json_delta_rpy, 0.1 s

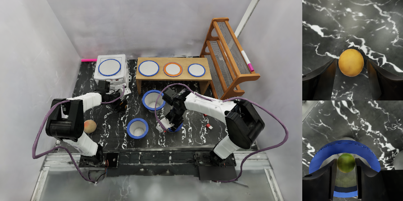R 175 -88 71, -29 28 -92, 65 76 2, 31. L 322 207 31, 31 -56 -77, -88 -48 0, 51. Camera -122 11 846, 51 2 -86, 0 -100 -2

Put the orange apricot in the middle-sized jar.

{"right": {"position": {"x": 1.2, "y": 0.0, "z": -0.3}, "rotation": {"roll": -0.2, "pitch": -0.3, "yaw": -0.1}, "grip": 0.31}, "left": {"position": {"x": -0.1, "y": -0.1, "z": -0.4}, "rotation": {"roll": 0.0, "pitch": 0.1, "yaw": 0.1}, "grip": 0.49}}
